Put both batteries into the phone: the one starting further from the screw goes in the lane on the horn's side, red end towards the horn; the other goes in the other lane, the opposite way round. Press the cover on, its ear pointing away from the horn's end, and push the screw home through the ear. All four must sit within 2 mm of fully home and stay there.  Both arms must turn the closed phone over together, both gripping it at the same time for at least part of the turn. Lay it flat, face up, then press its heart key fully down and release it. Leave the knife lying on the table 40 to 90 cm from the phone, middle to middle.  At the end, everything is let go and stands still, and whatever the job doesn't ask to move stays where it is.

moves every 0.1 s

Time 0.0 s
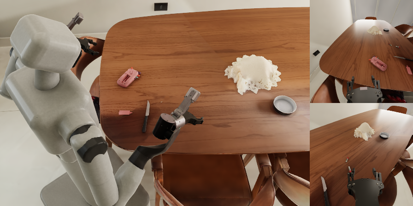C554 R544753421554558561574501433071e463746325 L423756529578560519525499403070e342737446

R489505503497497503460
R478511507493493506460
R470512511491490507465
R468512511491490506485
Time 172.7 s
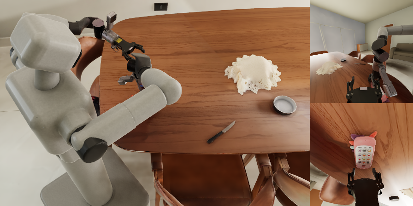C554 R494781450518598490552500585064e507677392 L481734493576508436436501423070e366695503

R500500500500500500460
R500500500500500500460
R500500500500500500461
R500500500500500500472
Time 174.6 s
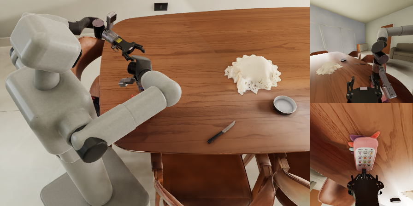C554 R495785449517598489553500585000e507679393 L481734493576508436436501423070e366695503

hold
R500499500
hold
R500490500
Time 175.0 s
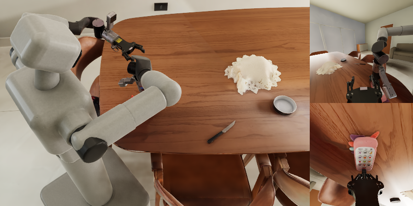C554 R494784449518598489552500585000e507679393 L481734493576508436436501423070e366695503

R500481500
R501485501
R501494501
hold
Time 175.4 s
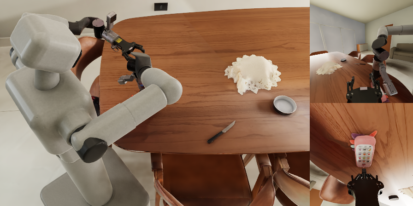C554 R495780449518598490552500585000e508675392 L481734493576508436436501423070e366695503

hold
R501489494500501500540
R503479489500500500540
R505467486500500500540
R506461483500500500540
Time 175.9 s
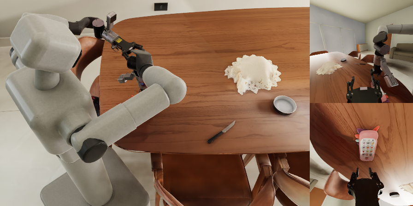C554 R495770444517598489553501585047e511669387 L481734493576508436436501423070e366695503

R506464486501500500529
R505470488501500500517
R503483493
R502494499e499490498
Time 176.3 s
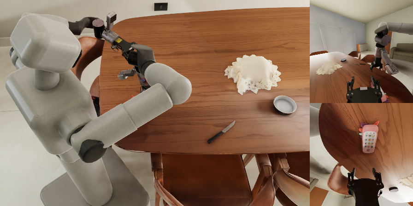C554 R497761440517598489553500585069e513661381 L481734493576508436436501423070e366695503

Re498495502
hold
hold
hold
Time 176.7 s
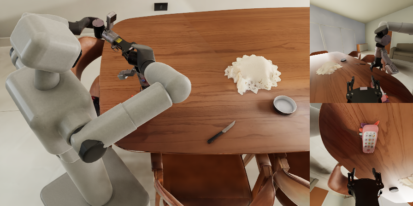C554 R497761440517598489553500585069e512660382 L481734493576508436436501423070e366695503

hold
hold
hold
hold
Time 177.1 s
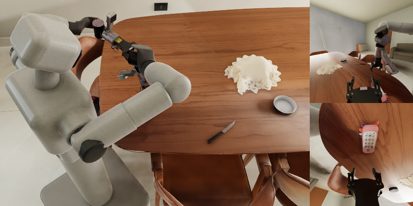C554 R497761440517598489553500585069e512660382 L481734493576508436436501423070e366695503

hold
hold
hold
hold
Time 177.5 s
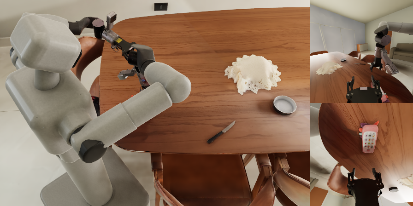C554 R497761440517598489552500585069e512660382 L481734493576508436436501423070e366695503

hold
hold
hold
hold
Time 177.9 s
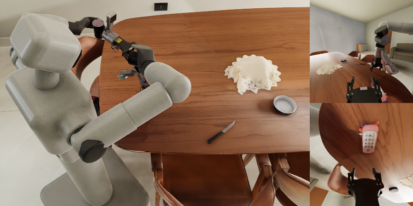C554 R497761440517598489553500585069e512660382 L481734493576508436436501423070e366695503

done
